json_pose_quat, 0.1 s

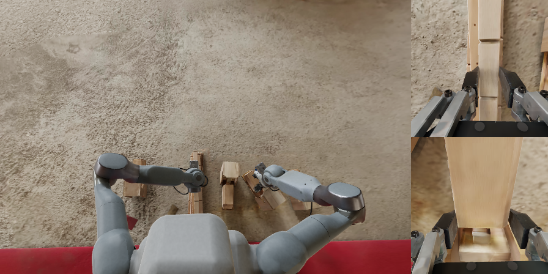R 350 -365 101, 1 1 -100, 49 -87 -1, 59. L 383 9 174, 20 0 -98, 1 -100 0, 25. Camera 53 -30 1453, 43 -2 -90, -4 -100 0
{"right": {"position": [0.350, -0.365, 0.101], "rotation": [0.005, -0.967, -0.255, -0.005], "gripper": 0.059}, "left": {"position": [0.383, 0.009, 0.174], "rotation": [0.001, -0.995, -0.004, -0.102], "gripper": 0.025}}

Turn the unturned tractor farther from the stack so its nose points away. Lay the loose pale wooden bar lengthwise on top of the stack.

{"right": {"position": [0.346, -0.370, 0.100], "rotation": [-0.001, -0.992, -0.130, 0.002], "gripper": 0.018}, "left": {"position": [0.386, -0.004, 0.160], "rotation": [0.001, -0.995, -0.005, -0.101], "gripper": 0.000}}
